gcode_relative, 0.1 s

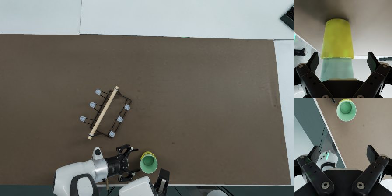R 247 -33 356, -5 -15 -99, 95 -32 0, 88. L 276 33 86, 7 -81 -58, 100 9 0, 88. Camera 457 13 865, 14 -2 -99, 0 -100 2

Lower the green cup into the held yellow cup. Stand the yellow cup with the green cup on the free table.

T2 G91 G1 X-0.4 Y1.0 Z2.8 A0.0 B0.0 C0.0 S88.0
